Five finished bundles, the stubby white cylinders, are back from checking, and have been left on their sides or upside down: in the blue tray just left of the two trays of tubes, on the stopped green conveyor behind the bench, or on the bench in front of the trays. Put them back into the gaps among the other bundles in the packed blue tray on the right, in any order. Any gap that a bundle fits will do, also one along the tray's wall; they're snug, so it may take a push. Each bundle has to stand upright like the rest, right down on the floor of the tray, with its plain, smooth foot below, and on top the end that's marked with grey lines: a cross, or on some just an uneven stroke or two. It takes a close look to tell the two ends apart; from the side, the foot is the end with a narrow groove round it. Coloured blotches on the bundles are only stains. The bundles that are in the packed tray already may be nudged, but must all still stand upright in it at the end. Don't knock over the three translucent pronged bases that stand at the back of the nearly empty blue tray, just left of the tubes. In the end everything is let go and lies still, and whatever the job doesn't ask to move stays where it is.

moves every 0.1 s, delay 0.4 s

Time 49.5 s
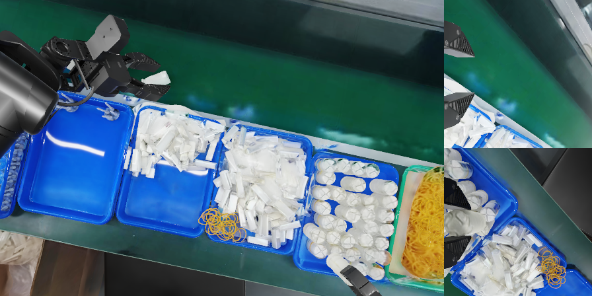C588 R572673187477594527446465577037e566552123 L467684298553584514542489410052e393615218

R509510492492500493490 L496529507509501509500
R506509493493500495490 L497529504507501507500e503517497
R503506496496500497490 L498517500504501504500
R501506498496500497490 L501513499503500502500
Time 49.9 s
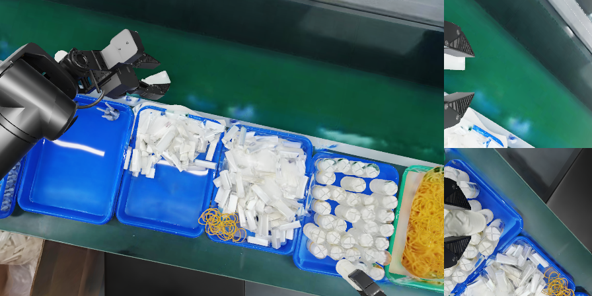C588 R579676183487598517444479580037e566550128 L465694303543587525541505409052e395619218

R501506498496500497490 L500513501504501503500
R500506498497499498490 L498516500503501504500
R500505498497500498490 L499513500503500503500
R500504499497500498490 L500510500503500502500
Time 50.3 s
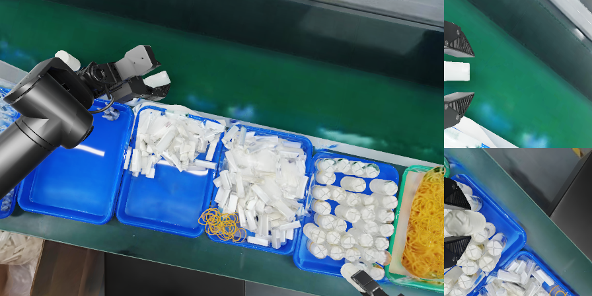C588 R581679181494599508444490582037e566549132 L464703305535588533539518410052e396623217

R499503499 L499510499502501502500
R499503499498500498490 L498510500502501502500
R500504498497500498490 L498509501502500502500
R500503498 L499509500502500502500
